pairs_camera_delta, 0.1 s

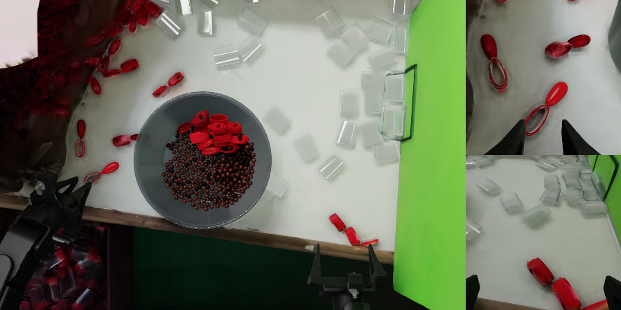R 222 190 1211, 1 -90 43, 100 0 -2, 100. L -309 61 1235, 42 -60 69, 91 33 -26, 29. Camera 1298, 0 -6 -100

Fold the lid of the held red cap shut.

R: position x=-1 y=-1 z=-2 grip=-1 | L: position x=-10 y=-3 z=+5 rotation rx=+0.1 ry=-4.5 rz=+7.3 grip=+1
